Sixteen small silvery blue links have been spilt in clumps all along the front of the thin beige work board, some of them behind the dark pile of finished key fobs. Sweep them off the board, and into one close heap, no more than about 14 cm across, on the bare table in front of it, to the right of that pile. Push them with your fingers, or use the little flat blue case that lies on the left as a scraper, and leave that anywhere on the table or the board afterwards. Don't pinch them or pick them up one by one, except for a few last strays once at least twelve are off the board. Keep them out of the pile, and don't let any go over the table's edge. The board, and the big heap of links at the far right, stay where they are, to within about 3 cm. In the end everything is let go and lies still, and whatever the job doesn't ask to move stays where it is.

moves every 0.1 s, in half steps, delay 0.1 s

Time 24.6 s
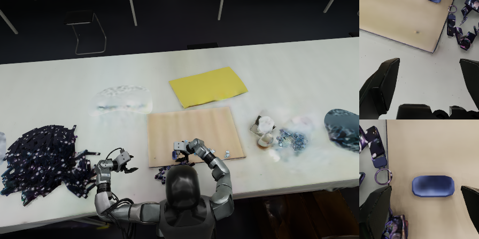C558 R495768356433574498499503600072e550727320 L443750338569564534545500410065e427716277

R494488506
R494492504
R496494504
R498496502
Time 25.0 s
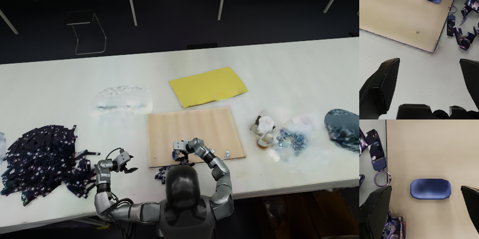C558 R495767357433574498499501600072e550727320 L443750338569564534545500411065e427716277

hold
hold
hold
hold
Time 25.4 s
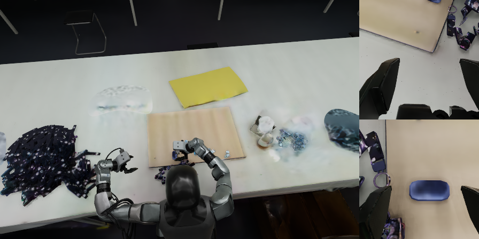C558 R494767357433574499498501600072e549727320 L443750338569564534545500411065e427716277

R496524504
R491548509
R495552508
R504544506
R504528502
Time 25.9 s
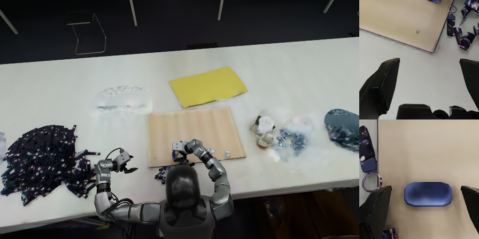C558 R493773358432573499499501600072e546728320 L443750338569564534545500411065e427716277

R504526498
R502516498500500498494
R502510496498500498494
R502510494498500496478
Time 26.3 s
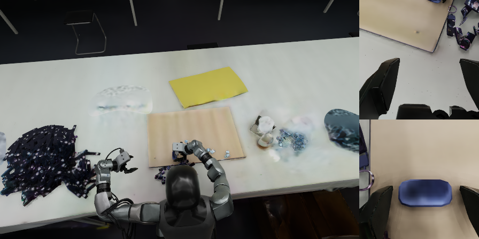C558 R493775359432573500500499600068e545728320 L443750338569564534545500411065e427716277

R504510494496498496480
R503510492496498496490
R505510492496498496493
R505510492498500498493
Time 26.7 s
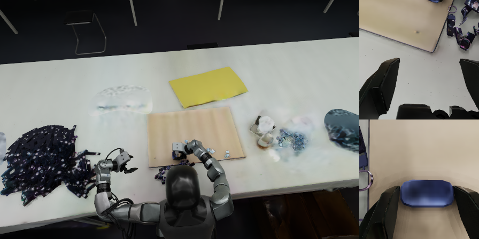C558 R493775359432573500499499600055e544728320 L443750338569564534545500411065e427716277

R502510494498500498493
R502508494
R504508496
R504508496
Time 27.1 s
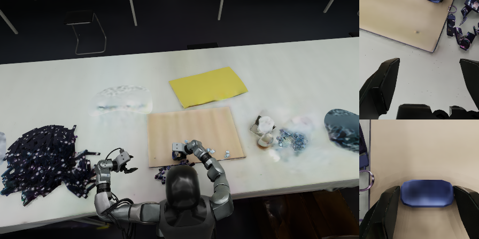C558 R493775359432573500499499600055e545728320 L443750338569564534545500411065e427716277

R504508496
R504492496
R504476496
R503460512498520500490
R498446532502538504490
R496456550502558506490
